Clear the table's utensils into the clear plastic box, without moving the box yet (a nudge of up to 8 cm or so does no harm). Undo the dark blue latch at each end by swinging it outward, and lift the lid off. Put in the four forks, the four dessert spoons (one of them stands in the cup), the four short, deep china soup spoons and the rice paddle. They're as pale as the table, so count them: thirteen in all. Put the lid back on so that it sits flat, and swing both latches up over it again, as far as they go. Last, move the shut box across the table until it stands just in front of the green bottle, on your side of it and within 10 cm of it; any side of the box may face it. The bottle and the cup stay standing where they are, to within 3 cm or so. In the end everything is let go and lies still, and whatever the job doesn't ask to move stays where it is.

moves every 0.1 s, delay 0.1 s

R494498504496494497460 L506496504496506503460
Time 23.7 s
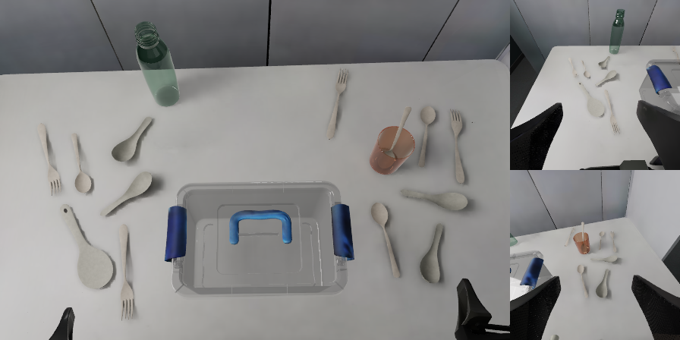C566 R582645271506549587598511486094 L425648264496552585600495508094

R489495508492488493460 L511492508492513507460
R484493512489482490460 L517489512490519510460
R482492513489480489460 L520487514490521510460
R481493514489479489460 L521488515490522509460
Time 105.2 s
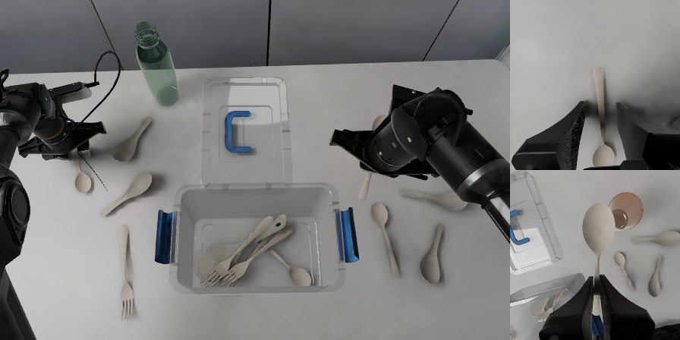C566 R548661322500598520595506469007 L405707352497600509595500533036

R468507470498503500494 L502505501
R468508470498503500494 L502505500500501500464
R469508471498502500494 L501506500500501500464
R468509472 L501505499500501501480
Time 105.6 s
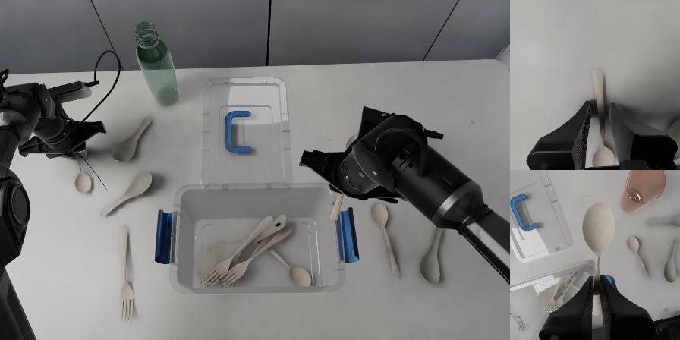C566 R536662314500598520594507467007 L405707353497599510594499533014

R468510472498502499494 L502505499500500500494
R467512473498502499494 L505491496500500500494
R467514475497502499494 L509477493501500500494
R467516477497502499494 L515466490
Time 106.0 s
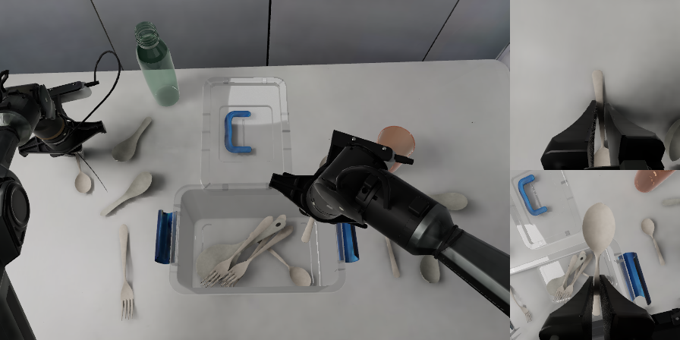C566 R524664305499598520594508466007 L405706352497599511595499533007

R466515479497502499494 L519457490502499501494
R466519480497503498494 L523455489504498501494
R467523481497503497494 L526460485504498501494
R472531484497502497494 L528463483503498501494
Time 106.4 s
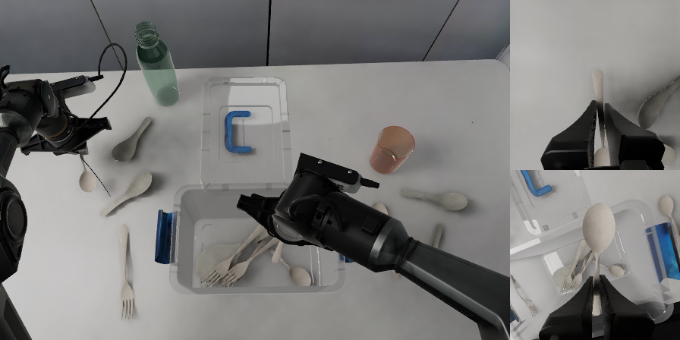C566 R513668298500598517593506464007 L412696349497599513594498533007

R476536486498502498494 L528464483503498501494
R481540490 L528463483504497501494
R487544492 L528464482504497501494
R494548494 L528464482504497501494
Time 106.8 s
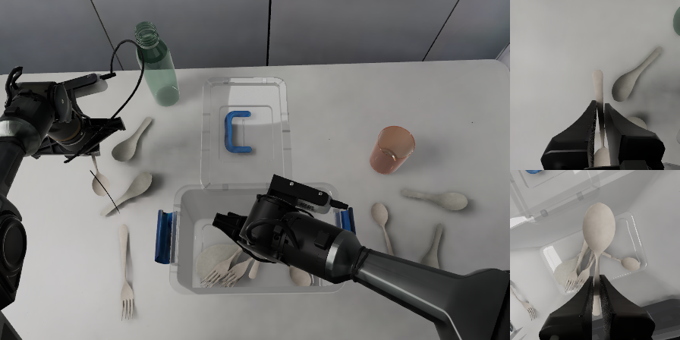C566 R505678295501599516593505462007 L422687344497599516594497535007

R498550496 L527464482504498501494
R501551497 L527464482504498501494
R502550498 L527464481504498501494
R503540497 L527465481504497501494
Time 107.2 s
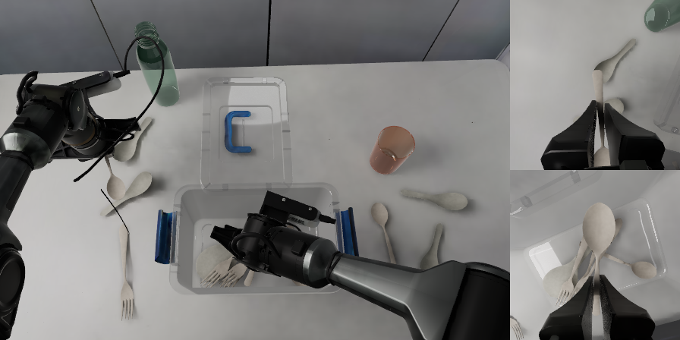C566 R503693294501599516592505462007 L431678339496598521593496537007

R503530497 L526465481504497501494
R503518497 L526464481504497502494
R504511497 L526464480504497502494
R505508496 L524466481504497502494
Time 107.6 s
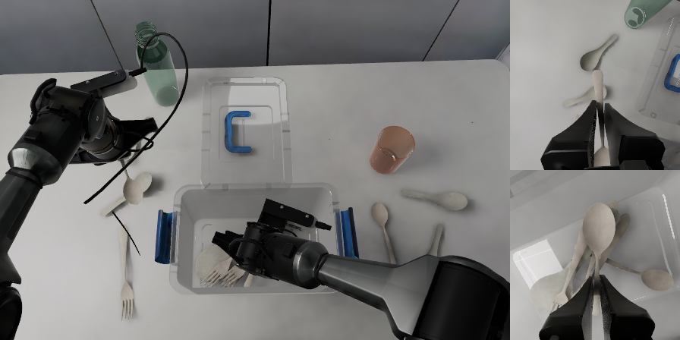C566 R503700294501599516592506462007 L441669333495597524592495538007

R505507496499499497494 L519470485504498501494
R505507496499499497494 L515473488504498501494
R505507496499499497494 L512475491504498500494
R505506496 L510476493504498500494
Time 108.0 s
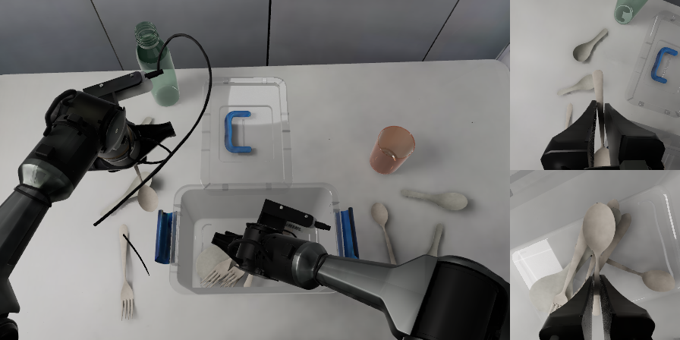C566 R503700294501599517592506462007 L449663328494596526592495539007

R505505497 L507477494504498500494
R504505497 L506479495504499501494
R504505497 L504480496504499501494
R504504497 L504481497504499500494
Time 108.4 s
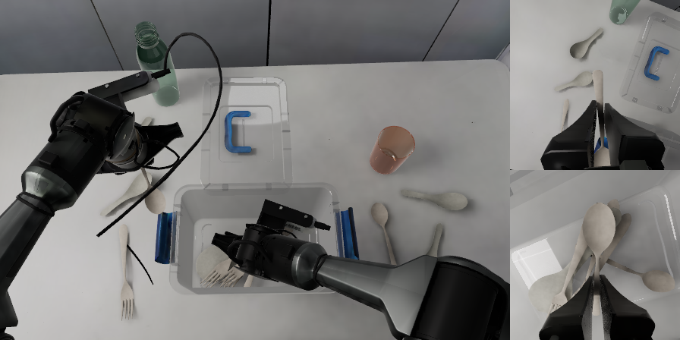C566 R503700294501599517593505463007 L452660326494596528592494540007

R503504497 L504481497504499500494
R503504498 L504481497504499500494
R503504498 L502483497503499500494
R503504498 L500485498503499500494
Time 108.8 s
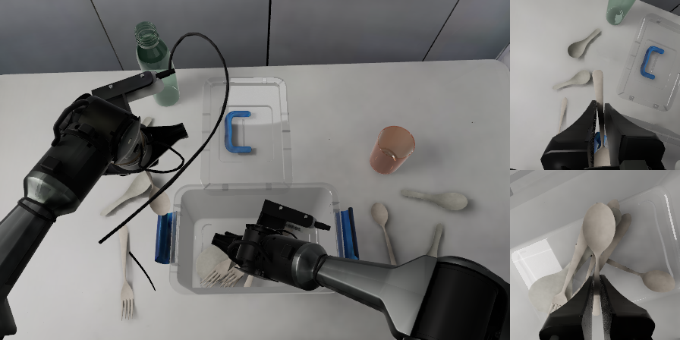C566 R503701294501599517593506463007 L454658325494595529592493540007

R503503498 L498486499503499501494
R503503498 L498487500
R503504498 L497487500
R503504497 L497487500
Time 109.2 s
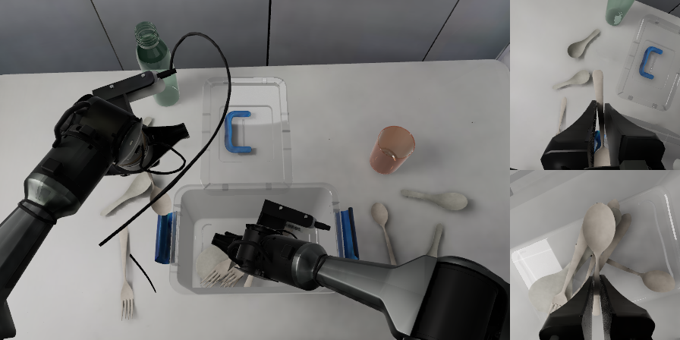C566 R503701294501599517593506463007 L454658325494595530591493540007

R503503498 L498489500
R503504498 L499493500
R503503498 L500497500
R503503498
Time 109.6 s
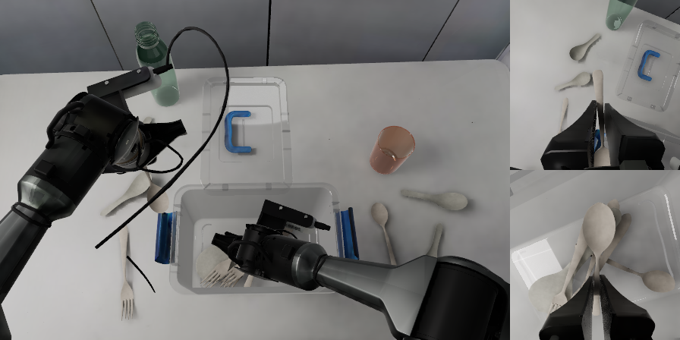C566 R503701294501599517593506463006 L454655325493595532591493540007

R503504498
R503504498
R503503498
R503503498
R503503498499501499516
R503504498499501499516
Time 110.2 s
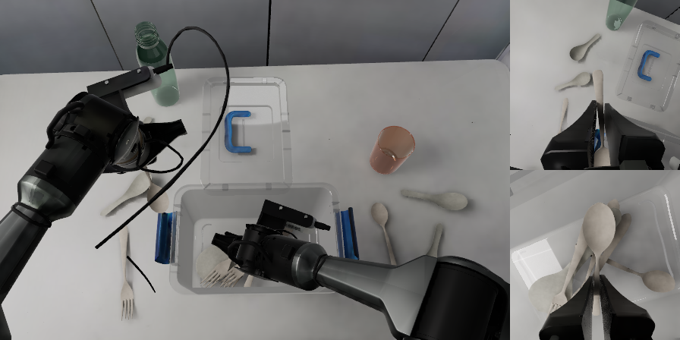C566 R503701294501599517593506463008 L454654325493595532591493540007

R503503498499501499512
R502503498
R501503498
R501503499
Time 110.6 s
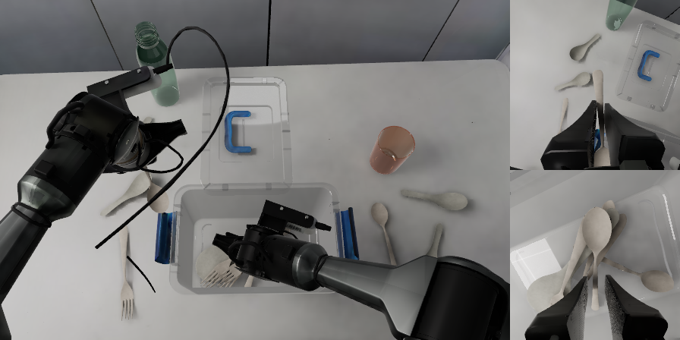C566 R503701294501599517593505463021 L454654325493595532591493540007

R504488498499499499500
R507473497
R510460497499498499500
R505461500
R507458501501496504500 L512505493
R511456502501494505500 L525509487501499499494
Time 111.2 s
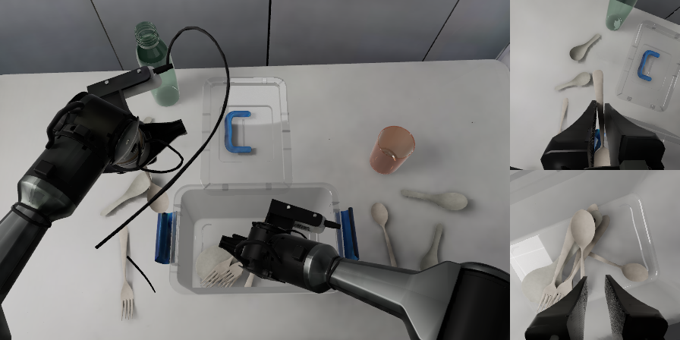C566 R507694291505599514594500465021 L454654325493594532591493540007

R517452501501492505514 L534512481
R521453500500492503514 L536514480502498499494
R523454500500492503507 L536513481503498500494
R523454499500493503500 L536513482503498500494
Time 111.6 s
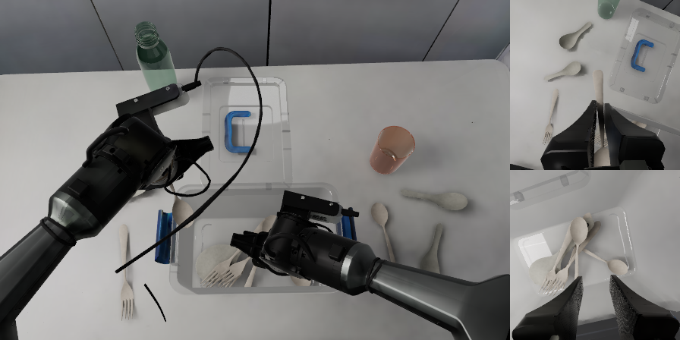C566 R513682291502599514596502473035 L465657319493594533591493541007

R526456500501492504500 L536513483503498500494
R528457500502491504500 L536515483
R531460500502490505500 L537517483501498500494
R532461500502490505500 L537517483501498500494
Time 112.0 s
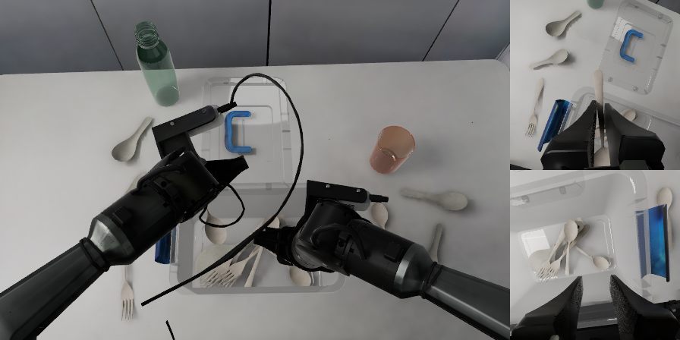C566 R522671290499599513598503482035 L477660313492593536590491542007

R535468501503490505500 L537516484502497500494
R538474503504489505500 L538515485502498500494
R541484505503490504500 L535519486502498500494
R541489506502490503500 L533524487502498501494
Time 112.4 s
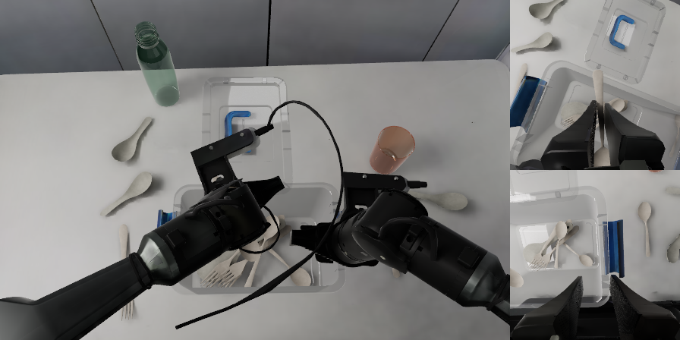C566 R534664290495599514600506493035 L490665307492592538590490543007

R540497507500490501500 L528531489
R539501507499490500500 L525536491
R537505508499491500500 L519541494
R536506508500491501500 L514544496
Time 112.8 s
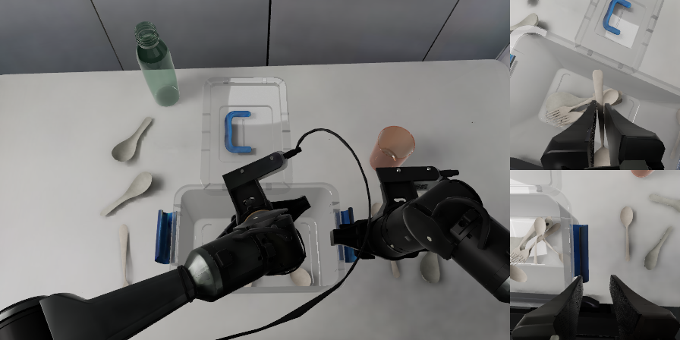C566 R548667292495599509600505503035 L499673303491592539589490545007

R534510509502491502500 L507548498
R532513510503490503500 L502549499
R526517512505492503500 L500550499
R520518512505494503500 L499547499
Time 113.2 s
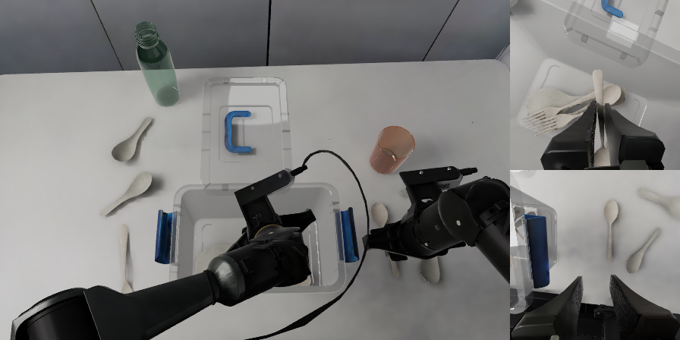C566 R561674292495600504599505512035 L502687302491591540589489545007

R513513512505496503500 L499537499
R508513511505498502500 L499523499
R505512511505499502500 L499512499
R503511511505500501500 L497507499
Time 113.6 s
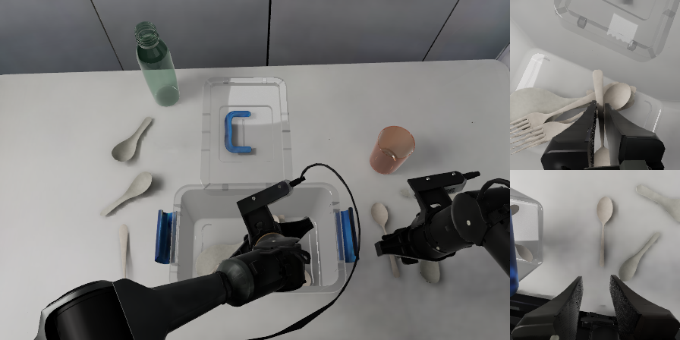C566 R566681292493600504598506517035 L503697303492591540589488545007

R502508511505501501500 L497506498
R502505511505501502500 L496507498
R501501511505501502500 L497506498
R500500511504500502500 L498504499
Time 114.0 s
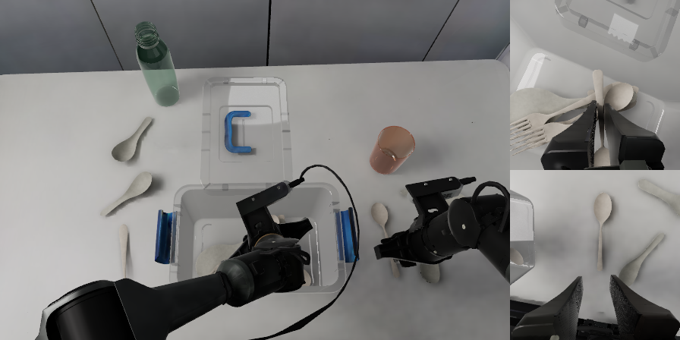C566 R567686293493600504598506517035 L502697302491591540589489545007

R500501510504501501500
R500502510504501501500
R500502510505501501500
R499500510505501501500
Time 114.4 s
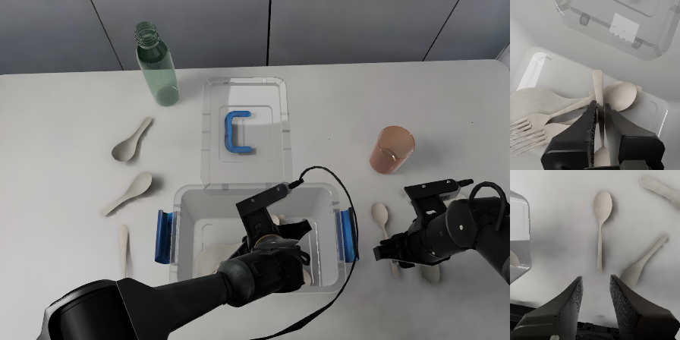C566 R567689293493600504598506517035 L502698302490591539589490545007

R499497510505501501500
R499495510504501501500
R499494510504500501500
R499493510504500501500
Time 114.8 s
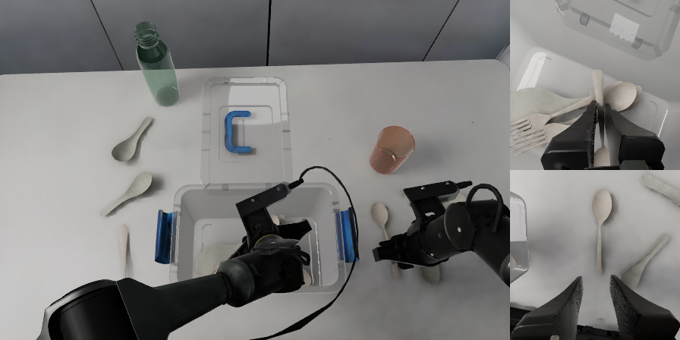C566 R567690293493600504598506517035 L502698302490591539589490545007

R499493510504500501500
R499493510504501501500
R499493510504501501500
R499494509504501501500
R499495507503501501500
R500496504
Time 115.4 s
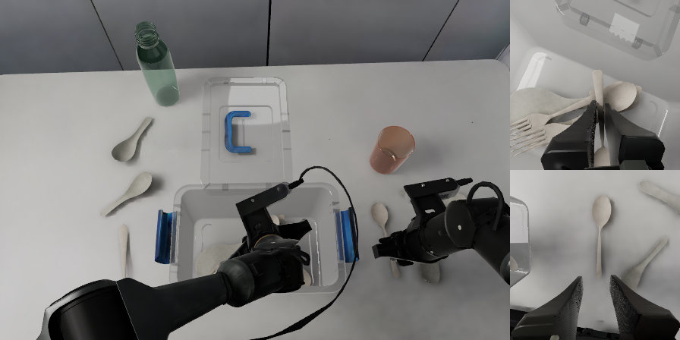C566 R567689294492600506598506517035 L502698302490591539589490545007

R500497502
hold
hold
hold
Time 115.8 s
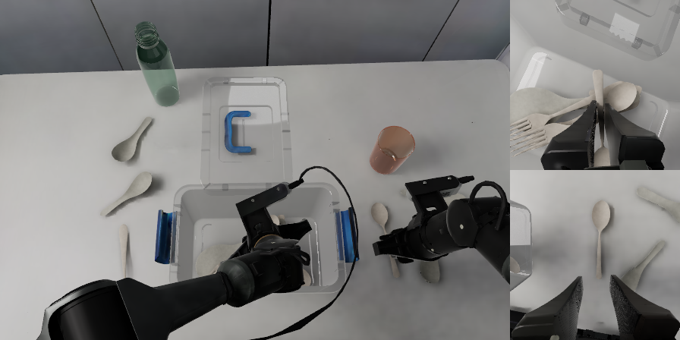C566 R567689295492599508598507516035 L502698302490591539589490545007

hold
R500515503 L500500500500499500516
R499529506500499500500 L500500500500499500516
R500542507 L500500500500500500512
R500547504
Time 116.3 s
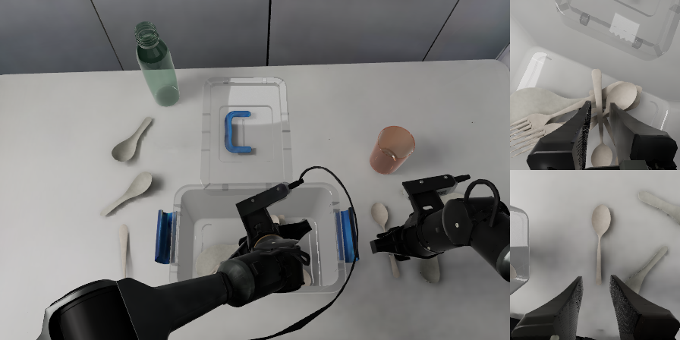C566 R566693297492599509598507517035 L502698302490591539589490545021

R501544501 L497485500499500499500
R501540498 L494471500
R501526497 L487460499497502497500
R501515495 L479456499495503497500
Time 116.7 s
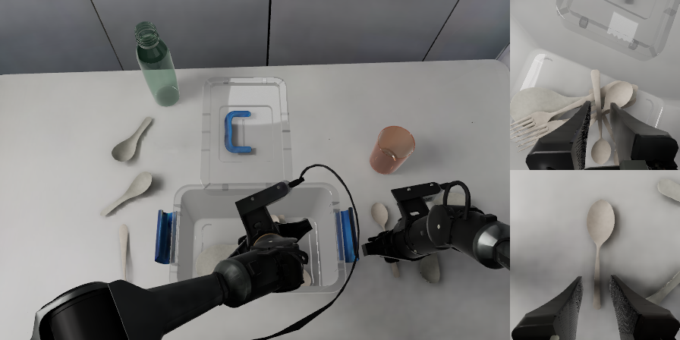C566 R566705299491599509598507517035 L502694302492592539589489544022

R501507495 L475457498494504497500
R501506493 L478470497494503499500
R501506493497499499500 L476474495493503498514
R501506493 L472473495492504497514
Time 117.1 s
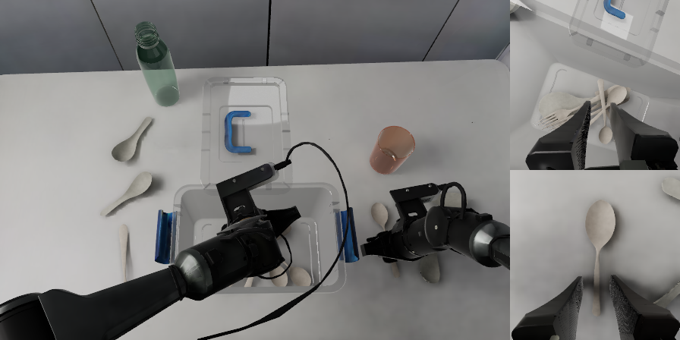C566 R566706300491599510598507517035 L496681302498594535591487541025

R501506493 L467469495491505497507
R501506493 L473474495493504498500
R501505494497500500465 L472476494492505497500
R501505494497500500465 L469476493491505497500
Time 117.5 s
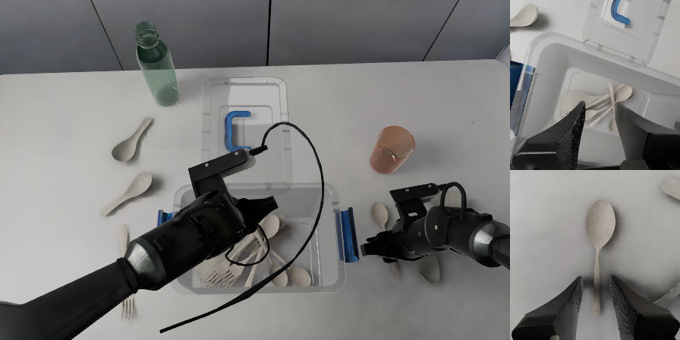C566 R566707300491599510598507517028 L487673302502596528592487537035

R500505493497499500479 L464474493490506496500
R500504493497500500493 L472479492492505497500
R500504493497500500494 L471483492492506496500
R500504493497500500494 L467484492492506495500
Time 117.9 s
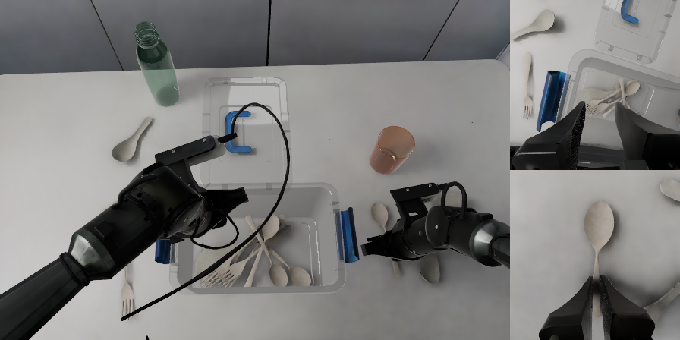C566 R566707300491599510598507518007 L477665301507598520593487534035

R499490493 L461488491493507494500
R499475493 L458492490494507493500
R498462494 L459500490495507494500
R498453500 L460505491495507495500
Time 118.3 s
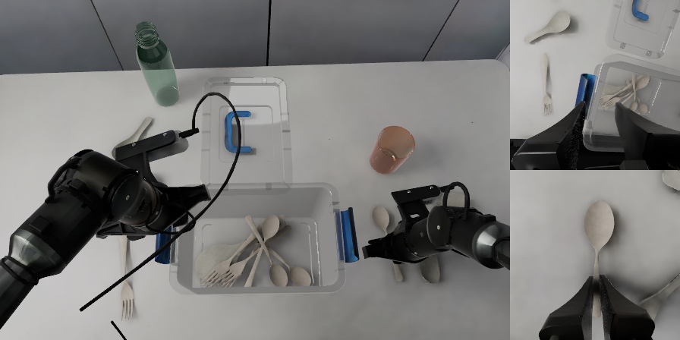C566 R566704297491599507598508517007 L464662300513598512594484530035

R495450505 L462511491495507496500
R493450504 L462514491495506497500
R488451504502501499494 L465518491494506498500
R485452503502503499494 L466521492493507498500
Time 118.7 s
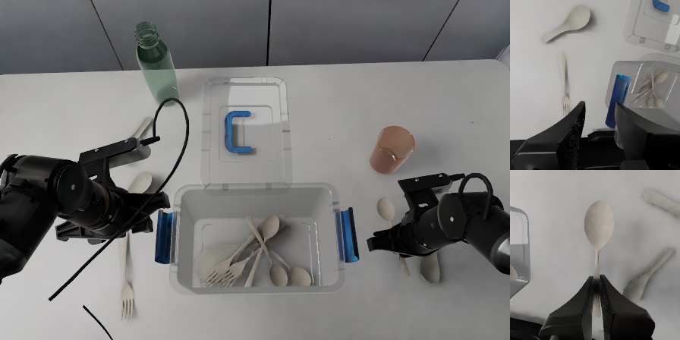C566 R565691298491599506598508516007 L450666298517598506595482525035

R482453502502506499494 L470526492490507498500
R480454502501509499494 L474532493487506498500
R475457502501510500494 L481537493486505498500
R472459502501511500494 L486540494487504497500
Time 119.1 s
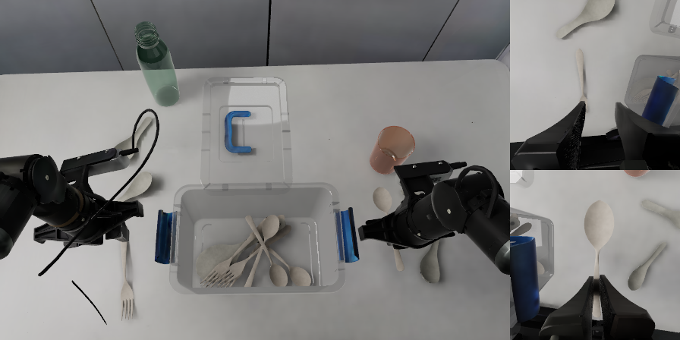C566 R558678298493600506599507510007 L440675297517598495597484521035

R480470501502508500494 L493527496492502497500
R482473501503508500494 L498521499496501498500
R482475501504507501494 L500517501
R481474502504507501494 L501517501
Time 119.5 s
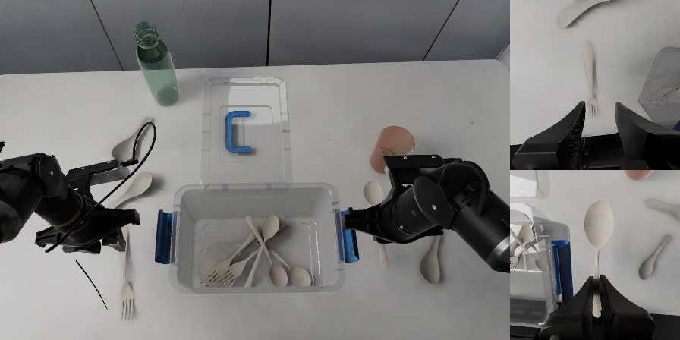C566 R551671298494600506600506501007 L437685295517597485597486519035

R487478502503505501494 L501513500
R489481502504504501494 L502507500
R490483502504504502494 L502503500
R490483502505504502494 L502501499
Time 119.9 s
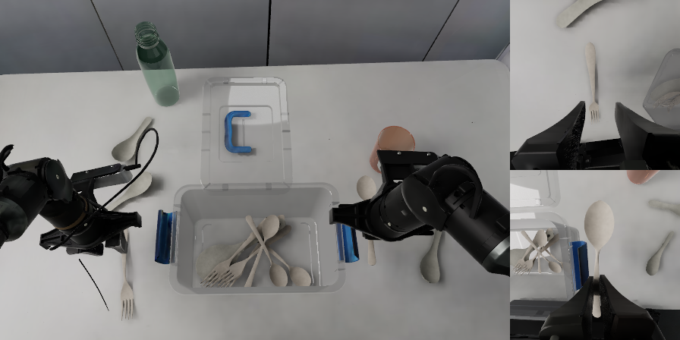C566 R546667298493599508600507496007 L436688296517597485597486519035

R492483502505503502494 L502501499
R493483502505503502494 L502501499
R493483502505502502494
R493482502505503502494
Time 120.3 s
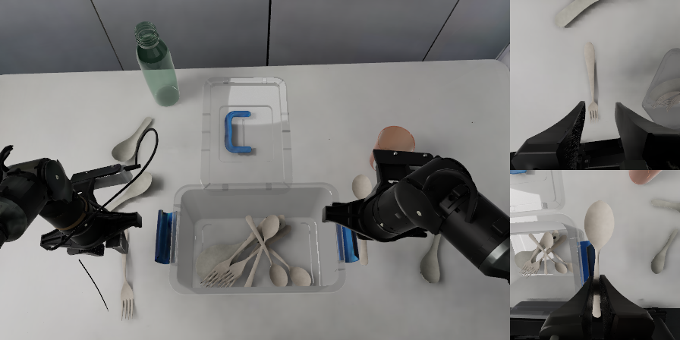C566 R543665298492599510599509492007 L437689295518597485597485519035

R494483502505502502494
R496485502504502502494
R498486502504501502494
R500487502504500501494
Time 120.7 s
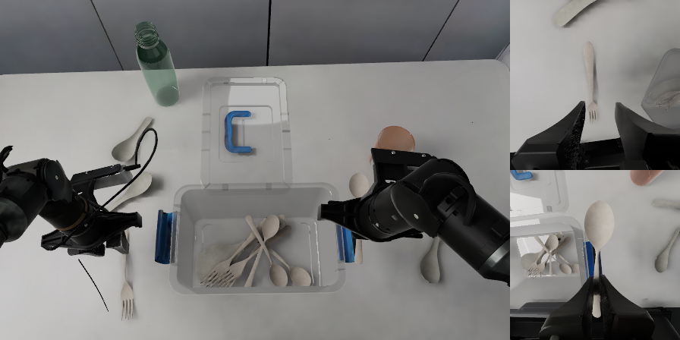C566 R542664298491599512599510490007 L437689295519597485597484519035

R500487502504500501494
R500488502503500501494
R500488501503500501494
R500490501
R500494500
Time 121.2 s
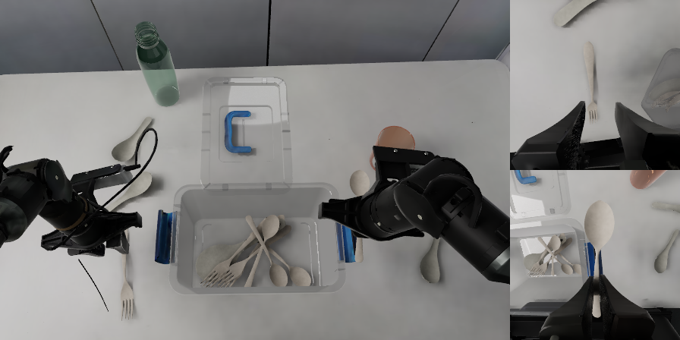C566 R542662298491599514599511490007 L437689295519597485597484520035

R500498500
hold
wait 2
R486503497499503499494 L500514500
R473506494498505499494 L500528500
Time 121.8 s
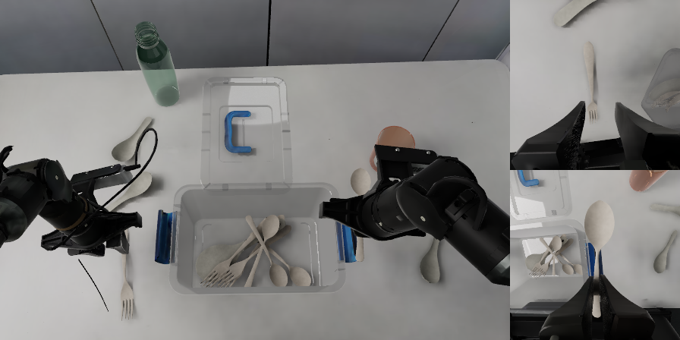C566 R541660298491598515599511490007 L437689295519597484597484520035

R463510492497508499494 L500539500500501500500
R460513491496509499494 L501542501
R459513492496510499494 L501539502
R458512493496511500494 L502535502
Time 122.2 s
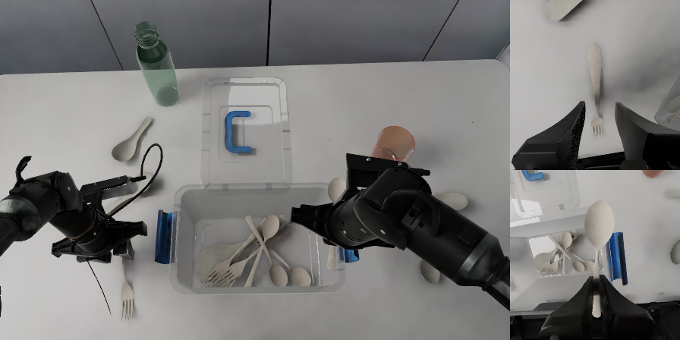C566 R530662295493599513598510483007 L436701295519597484597485520035

R458511494497510500494 L502521502
R458511494497508500494 L502509502
R458510494498507501494 L502509500
R458509495498507502494 L502509500
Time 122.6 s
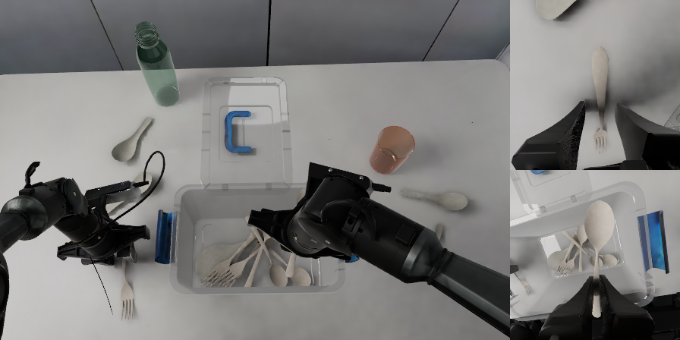C566 R516665292493599511596510473007 L436706295519597484597484520036

R460515496496508501494 L502509500500501500465
R462522497495510499494 L502509500500501500465
R470533497494508496494 L502507499500501500479
R477540496493505493494 L502506499500501500492
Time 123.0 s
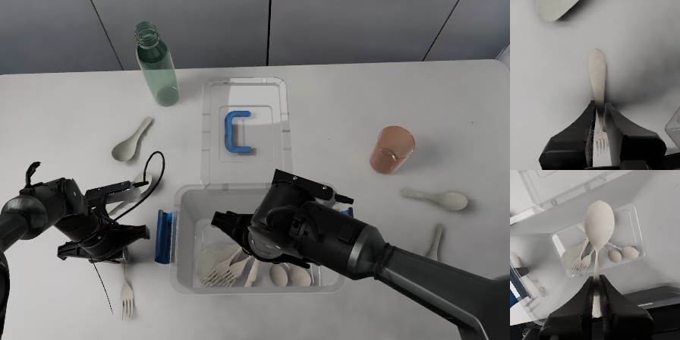C566 R503669291494599509593509465007 L436706295519597484597484519009

R486545497494502494494 L502492499499500500492
R491546498496501497494 L502477499499500500492
R494547498 L503464499
R497549498 L503454500
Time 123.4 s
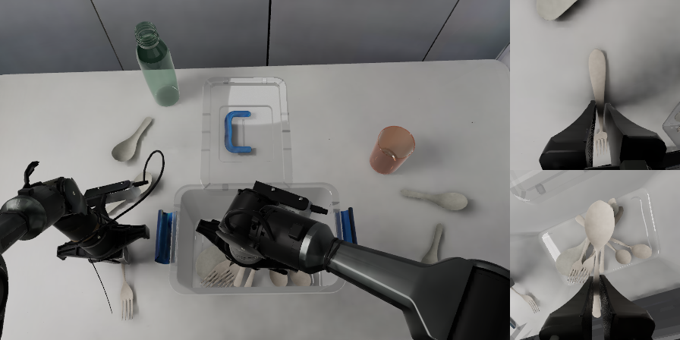C566 R498682291499600505593502462007 L437704295519597484597484520009

R499549497 L504452500
R500547497 L505452500
R501532498 L509452500503498501492
R501519497 L512452501506496501492
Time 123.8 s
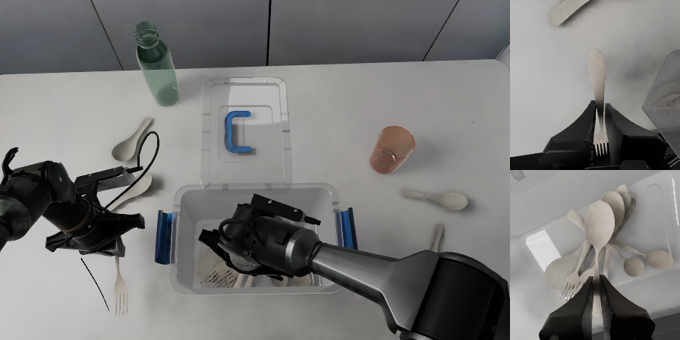C566 R497695291499600504593503462007 L438690295520597485597483520009

R502510497 L514453501509493501492
R502508497 L511463501507494501492
R503508497 L514464501508492500492
R503508497 L518462502510490500492
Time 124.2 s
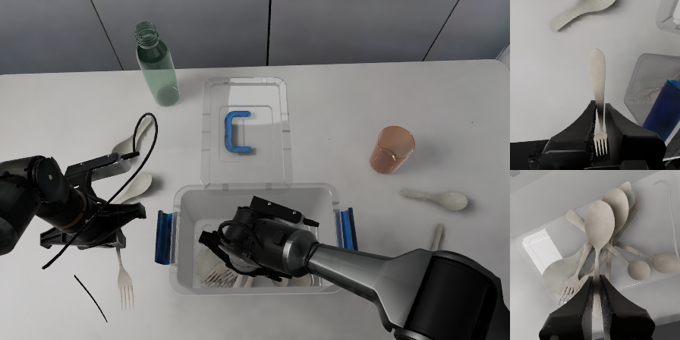C566 R497697291498600505593503462007 L442677296520598494595482525009

R503507497 L520460503511489500492
R502505497 L515470502508492500493
R502503498 L513475502507493500492
R502502499 L512478501506494500493
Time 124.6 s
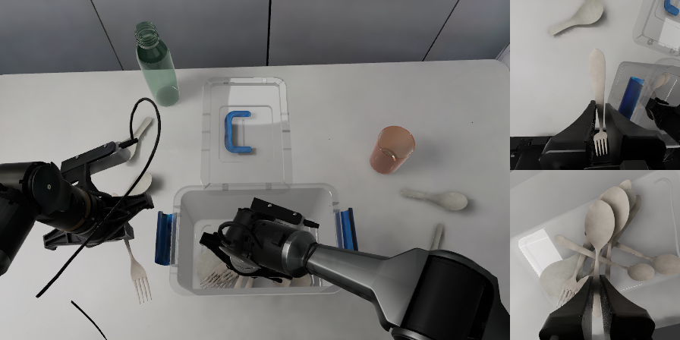C566 R497699291499600504593503462007 L448667297521598505592478533009

R501501499 L512477502506494500492
L510478502506495500493
L509481502505496500493
L507484501504497500493
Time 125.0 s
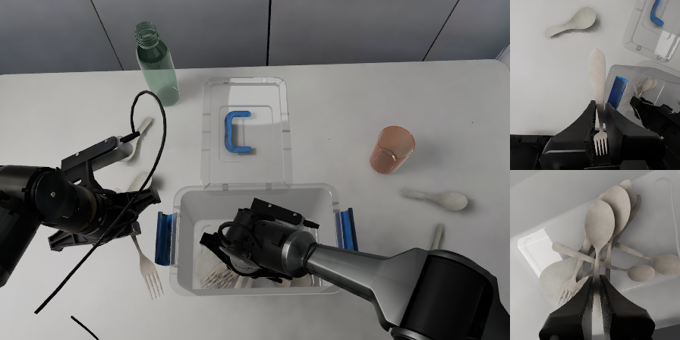C566 R497699291499600504593503462007 L451662297521597512590476537009

L506485501504497500492
L505485501504497500493
L505485501504497500492
L505485501504497500493
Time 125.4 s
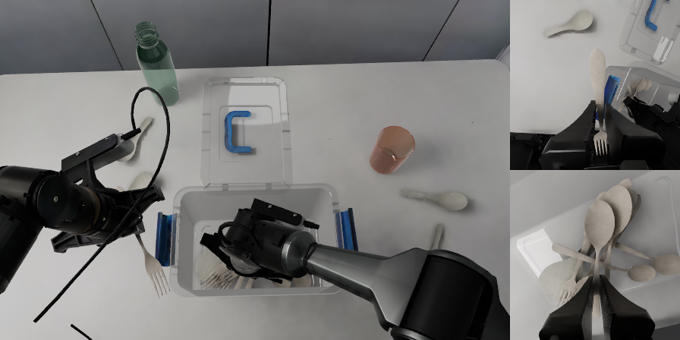C566 R497699291499600504592502462007 L453660297521597514588475540009

L504488501503498500493
L502490501
L501492501
L500493500
